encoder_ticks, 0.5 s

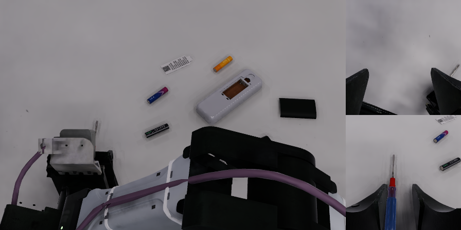R joints 82 138 90 -20 80 64, 225 127 24, 98 -7 -16, -6 -100 6, 39. L joints -2 58 55 -50 -14 -28, 248 328 175, 58 24 -78, 49 -87 9, 91. Camera -124 7 696, 53 -1 -85, -2 -100 0
2979,3616,3073,1821,2957,2777,39,2029,2708,2670,1477,1887,1732,91

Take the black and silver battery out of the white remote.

2970,3488,3063,1680,2919,2820,92,2029,2708,2670,1477,1887,1732,92
